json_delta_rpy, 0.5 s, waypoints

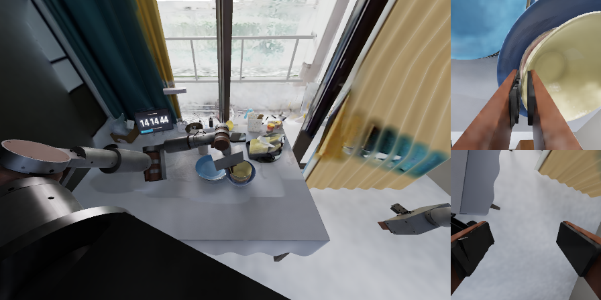R 584 -453 167, 30 0 -95, 60 -77 19, 72. L 614 209 109, 9 -11 -99, 64 -75 14, 7. Base. Head 23 45. Camera 144 29 766, 65 29 -71, 39 -92 -1

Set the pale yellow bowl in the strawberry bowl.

{"right": {"position": {"x": 0.1, "y": 0.1, "z": 0.2}}, "left": {"position": {"x": -1.0, "y": 1.4, "z": -15.1}, "rotation": {"roll": 0.1, "pitch": 0.4, "yaw": 0.0}, "grip": 0.30}, "base": {"forward": -0.2, "left": 0.1, "turn_left": 0.0}, "head": {"pan": -0.1, "tilt": -0.1}}
